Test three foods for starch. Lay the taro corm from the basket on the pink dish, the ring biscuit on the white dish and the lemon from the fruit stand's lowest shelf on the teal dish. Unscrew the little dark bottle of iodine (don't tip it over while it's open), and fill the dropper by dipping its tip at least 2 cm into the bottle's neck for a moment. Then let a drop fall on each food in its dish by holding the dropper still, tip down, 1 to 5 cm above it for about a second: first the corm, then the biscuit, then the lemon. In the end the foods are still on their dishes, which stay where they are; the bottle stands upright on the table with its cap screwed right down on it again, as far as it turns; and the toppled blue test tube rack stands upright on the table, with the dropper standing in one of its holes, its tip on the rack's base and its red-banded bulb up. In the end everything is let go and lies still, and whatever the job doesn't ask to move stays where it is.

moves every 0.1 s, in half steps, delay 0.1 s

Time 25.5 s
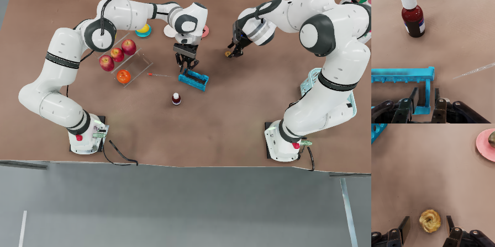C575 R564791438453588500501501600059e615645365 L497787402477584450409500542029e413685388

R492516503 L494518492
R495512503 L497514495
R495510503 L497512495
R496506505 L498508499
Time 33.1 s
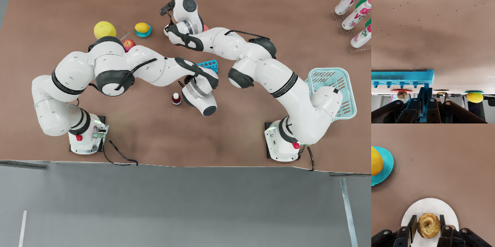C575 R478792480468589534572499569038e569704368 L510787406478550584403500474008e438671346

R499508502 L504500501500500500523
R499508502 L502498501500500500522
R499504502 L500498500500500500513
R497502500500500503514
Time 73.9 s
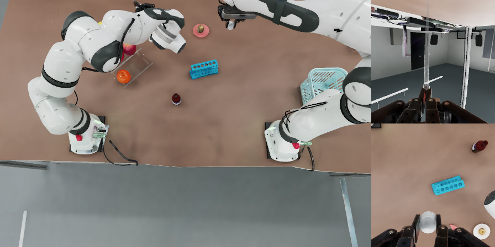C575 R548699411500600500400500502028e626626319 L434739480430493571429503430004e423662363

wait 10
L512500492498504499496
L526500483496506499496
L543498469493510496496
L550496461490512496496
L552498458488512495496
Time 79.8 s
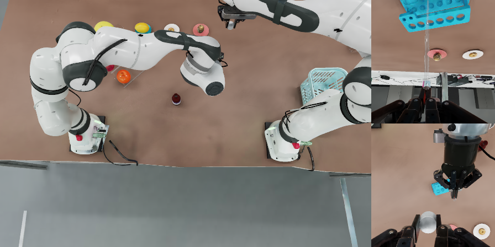C575 R548699411500600500400500502028e626626319 L530739411500553585400503499004e423649342

L500500500508500499496
L499500502516500500496
L500502500530500499496
L502502501538500499496
L503502503541502499496
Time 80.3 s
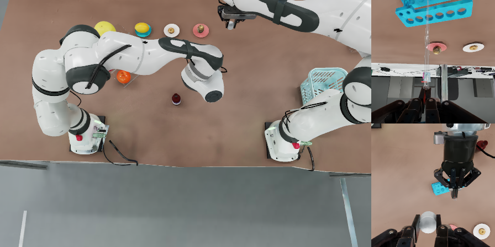C575 R548699411500600500400500502028e626626319 L529739411500537593400503499004e426652339

L503502503538502499496
L502498504538500499496
L503498503540500500496
L506500500540500500496
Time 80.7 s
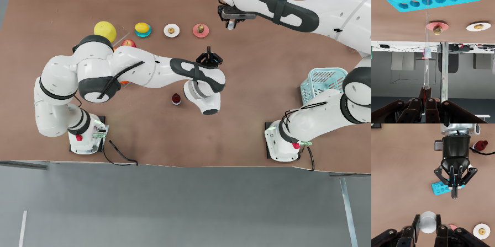C575 R548699411500600500400500502028e626626319 L529740411501510600400502500004e433660335

L504500501540500497496
L503498503523500498496
L504500501506502500496
L503502503
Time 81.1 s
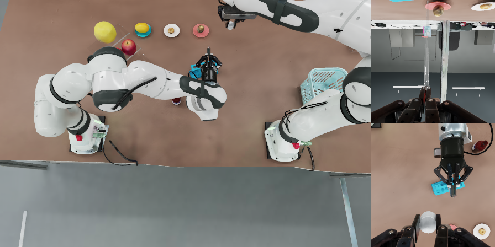C575 R548699411500600500400500502028e626626319 L530740411501492600400503501004e439668332

L500516503
L497544500
L500550500
L503528500
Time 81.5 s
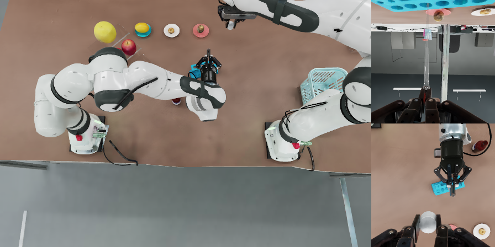C575 R548699411500600500400500502028e626626319 L530747411501494600400502501004e440669333

L504522501
L503522500
L502530501
L502526501
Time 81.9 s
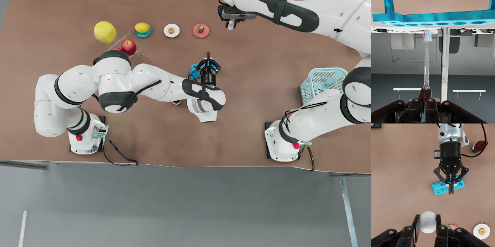C575 R548699411500600500400500502028e626626319 L530753411501494600400502501004e442673333

L503514500
L503514500
L503510500
L503508500
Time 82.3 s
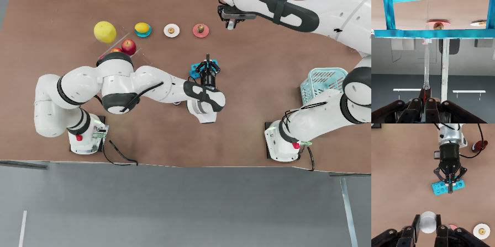C575 R548699411500600500400500502028e626626319 L530756411501494600400503501004e443676333

L502508501
L500508500
L502508501
L503506500
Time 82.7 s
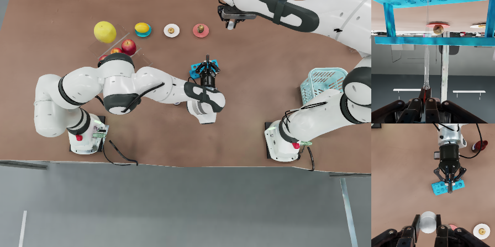C575 R548699411500600500400500502028e626626319 L530757411501493600400503501004e444677333

L503504500
hold
hold
hold
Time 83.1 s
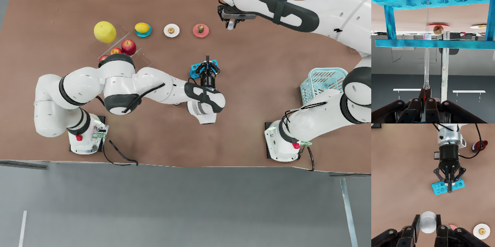C575 R548699411500600500400500502028e626626319 L530758411501493600400503501004e444678333

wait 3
L500500500500500500540
L500500500500500500540
L500500500500500500538
L500500500500500500529
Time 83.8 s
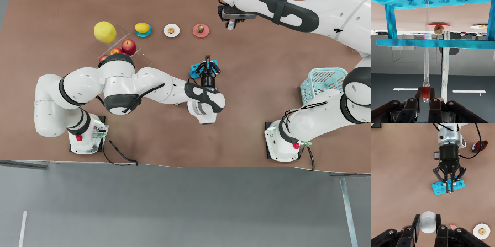C575 R548699411500600500400500502028e626626319 L530758411501493600400503501024e444678333

L500500500500500500520
L500500500500500500511
hold
hold
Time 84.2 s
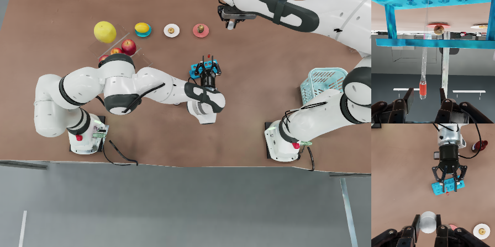C575 R548699411500600500400500502028e626626319 L530758411501493600400503501044e444678333

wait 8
R491508492500498500490
R480518483500496500490
R464534471500492500490 L501492490
R457544468500490500490 L500482479
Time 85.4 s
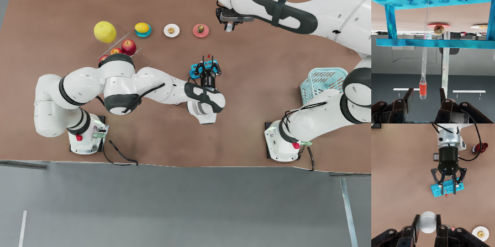C575 R545702408500600500400500498028e625626319 L530758411501493600400503501044e443677332

R455546466500490500490 L497466460
R457544468500490500490 L495456451
R457544468500490500490 L492460445500500500540
R455544466502490501490 L486466446499500502540
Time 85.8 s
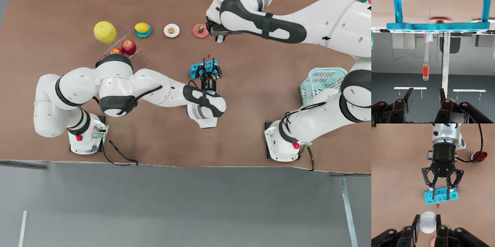C575 R536712400501600499400501490028e623626320 L530750401502493600400504502047e441671329

R455544466500490503490 L470492450492510506540
R458544466499490502490 L457508455485520508532
R457544468500490500490 L448522463482526508523
R454546468500490500490 L448522465485524508514
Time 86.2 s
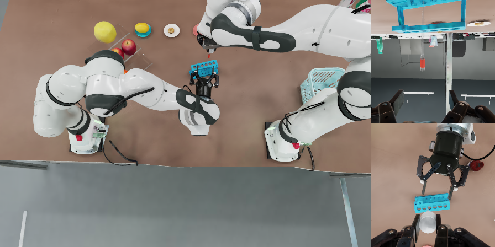C575 R527721393501600499402500482028e619626321 L523751391513502599401499513082e435660327

R456544465502490501490 L454526465485524508505
R459544467502490501490 L453524462485524508500
R457544468502490501490 L452522464483524507500
R457544468500490500490 L453520462483522507500
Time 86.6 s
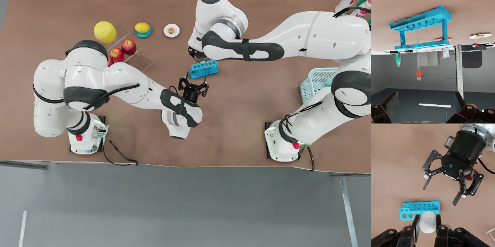C575 R518730385500600500403500475028e615627323 L514757384529514595405496530088e425649327

R455544469500490500490 L453524462485522508500
R455542469500490500490 L453522462485524508500
R455542466500490500490 L453524462485524508500
R455542466500490500490 L453522462485524508500
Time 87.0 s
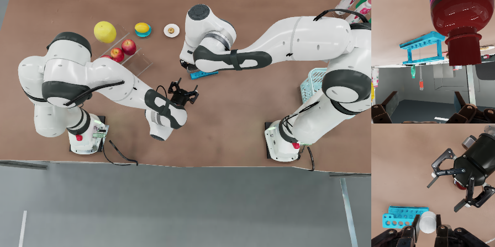C575 R509739378500600499406500467028e608629326 L504763375543527586411494546088e416641327

R455542469502490501490 L456522462486522507500
R455544469502490501490 L455522461485524505500
R457544468500490500490 L453522462483524507500
R455544466500490500490 L453522462485524508500
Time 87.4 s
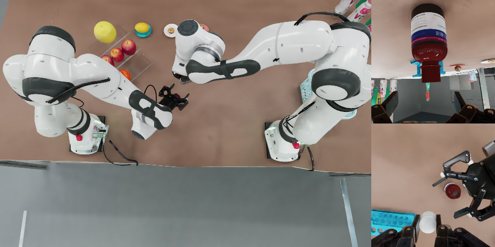C575 R500748371500600499409500459028e602632329 L494768367555539574421496561088e407635327

R472524484500494500490 L475510481492514503500
R476522485503494500490 L479510482493512502500
R476520485503494500490 L480512477492514503500
R470530477500494500490 L470514477490514505500
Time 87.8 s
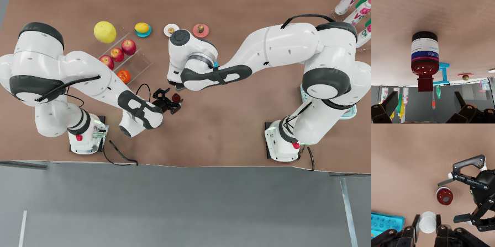C575 R495753366500600500411500454028e597634331 L488772362560546565428497569088e402633327

R482520490 L484502488496508502500
R490510496500498500490 L491504489496506502500
R487508491500496500490 L491506489496508502500
R485514487 L486506488496508502500
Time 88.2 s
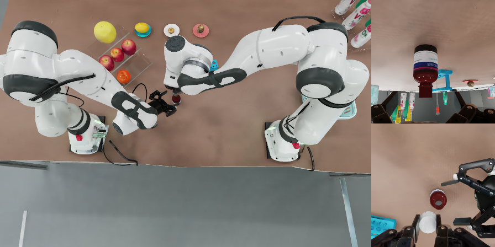C575 R491756364501600499412500452028e594636332 L485774359563550560432499573088e399631327

R485514493500498500490 L490502494496506502500
R490510496 L492502491496506502500
R489510491502496501490 L492502493499506502500
R490510494 L490502494499506502500
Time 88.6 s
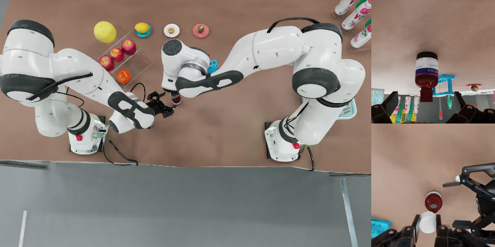C575 R489758362501600500413500451028e592637332 L482775357564552556434499576088e397631327

R490512494 L491502492497506500500
R494506498 L497498495
R496502499
hold
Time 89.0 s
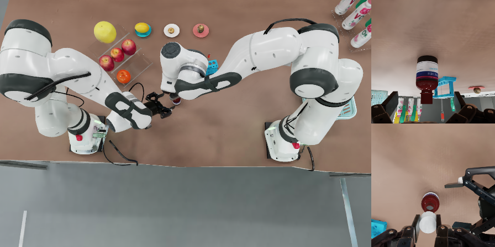C575 R488759361500600500413500450028e591638332 L481775356565553554436500577088e397631327

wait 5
L508508507
L515518510
L525536519
L533546523
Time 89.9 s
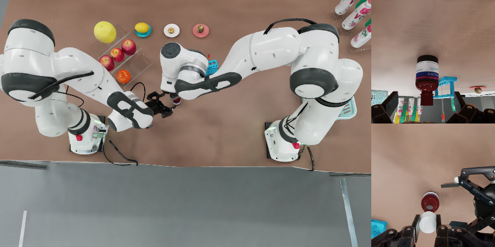C575 R488759361500600500413500450028e591638332 L484778358566553554437500577088e401632329

L530542523
L525534519
L518524513
L515520510
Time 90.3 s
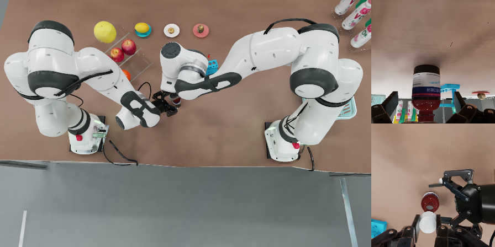C575 R488759361500600500413500450028e590638333 L489785362566553554437500577088e410637332

R500516500 L512516508
R500530503 L509512508
R500542503 L505508504
R499538504 L502504504
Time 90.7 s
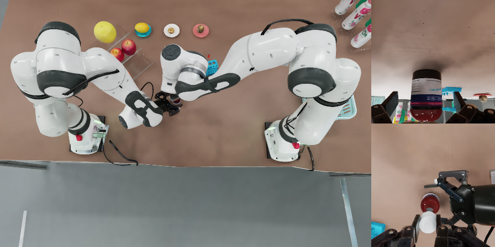C575 R488765362500600500413500450028e589639333 L490787363565553554437500577088e413639333

R500518503 L502502501500500500460
R499504502 L500502500500500500460
R502496501 L500502500500500500460
L500502500500500500460
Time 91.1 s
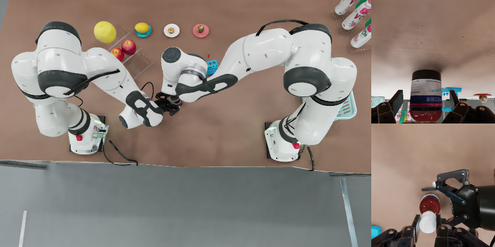C575 R488767362500600500413500450028e587640334 L491787363566553554437500577066e413640333

L500502500500500500460
L500502500500500500460
L500500500500500500460
L500500500500500500460
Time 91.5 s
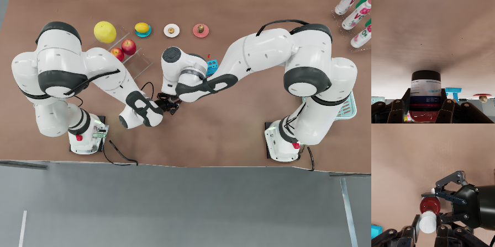C575 R488767362500600500413500450028e588640334 L490787363565553554437500577048e413640333

L500500500500500500460
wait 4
R500506500
R500512500
R497522500
R496528502
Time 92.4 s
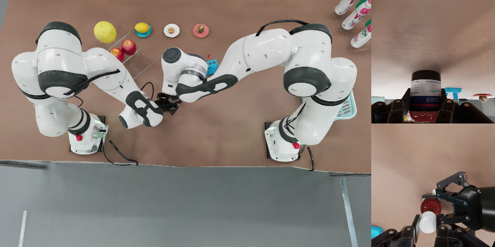C575 R488769362500600500413500450028e587641335 L490787363565553554437500577048e413640333

R496524502
R497518503
R499512502
R499514502
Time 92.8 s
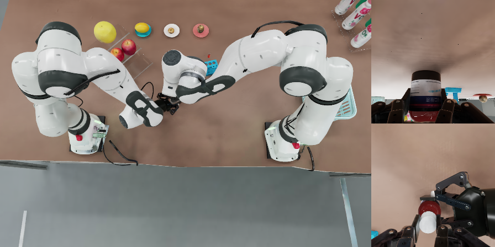C575 R488773362500600499413500450028e585642335 L491787363565553554437500577048e413640333

R497510503500546500490
R497506503500592500490
R500510503501576498490
R499510502503548500490
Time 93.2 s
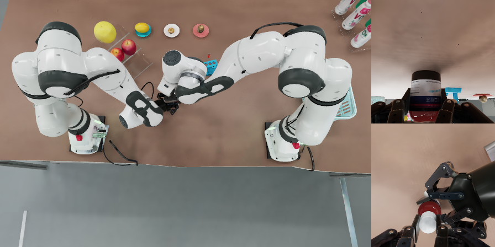C575 R488774362500600499400500493028e584642334 L491787363565553554437500577048e413640333

R500508503502566501490
R499508502502590501490
R499504502501598498490
R500502503501600498490
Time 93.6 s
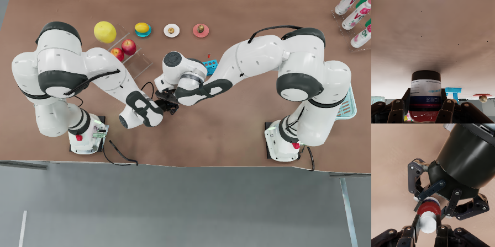C575 R488774362500600499414500551028e583642332 L491787363565553554437500577048e413640333

R500502503500600500490e495502496
R500504503500598500490e497502497
R500502503501598498490
R500502503501600498490
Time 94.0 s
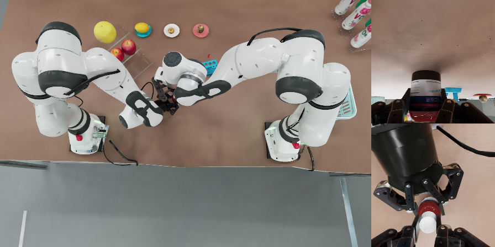C575 R488774362500600499473501596028e582642329 L491787363566553554437500577048e413640333

R499502502501600498490
R500502503501600498490
R499502504503558500490
R497502503503514500490
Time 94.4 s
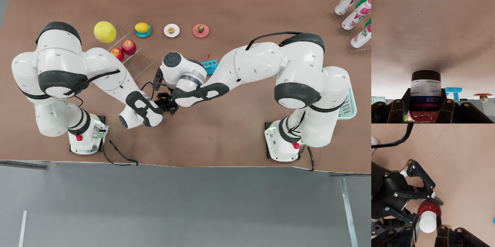C575 R488774362500600500534500594028e582642327 L491787363566553553437500578048e413640333

R497504503500500500520 L500500500500498500540
R499504504500500500521 L500500500500498500540
R499504504500500500521 L502500501500500500540
R497502503500500500514 L503500503500502500533
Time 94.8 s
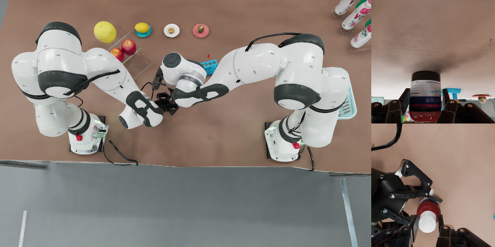C575 R488775362500600500534500594043e581643326 L490788363565554554436500577064e413640333

R497500500500500500505 L503500503500500500524
L502500501500500500515
L501500498500500500506
hold
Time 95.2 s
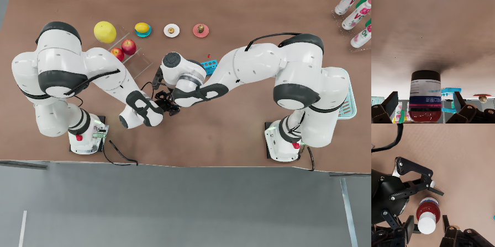C575 R488775362500600500534500594048e582642326 L491788363565553554436500577088e412638333

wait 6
R500458500 L484462488
R500414500 L469426475
R501384498 L458396463
R504392498 L458400466
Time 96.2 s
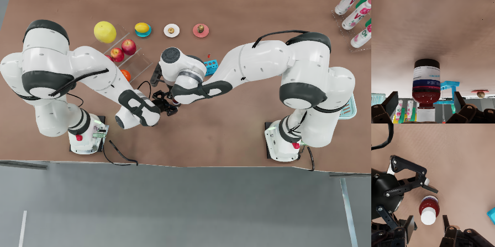C575 R488760362500600500534500594048e586639326 L486775359566553553436501577088e402633330

R503450500 L475448483
R501488498 L493484496
R500510500 L502508501
R497504500 L503504503
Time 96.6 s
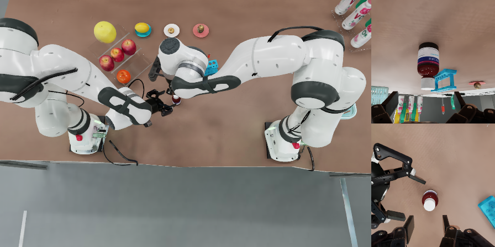C575 R488754362500600500534500594048e590636325 L483769357565554554436500577088e389628326

hold
hold
hold
hold
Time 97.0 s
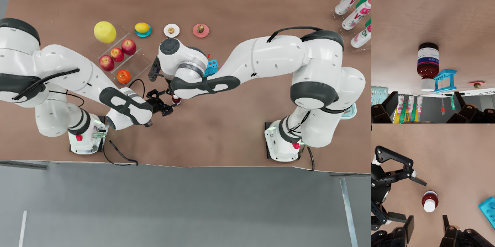C575 R488753362500600500534500594048e590636325 L483769357565553554436500577088e390628326

hold
hold
hold
hold
